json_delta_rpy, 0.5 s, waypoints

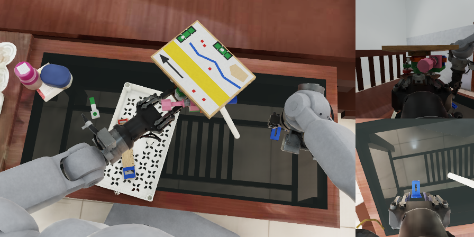R 535 -142 49, 15 3 -99, -20 98 0, 41. L 436 133 260, 90 -44 -5, -44 -90 -2, 34. Camera 120 -5 1193, 26 12 -96, 43 -90 0

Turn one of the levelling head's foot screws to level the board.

{"right": {"position": {"x": 0.0, "y": -0.1, "z": 0.0}, "grip": 0.47}, "left": {"position": {"x": -3.6, "y": -4.7, "z": 0.2}, "rotation": {"roll": -0.2, "pitch": -0.8, "yaw": 17.1}, "grip": 0.00}}
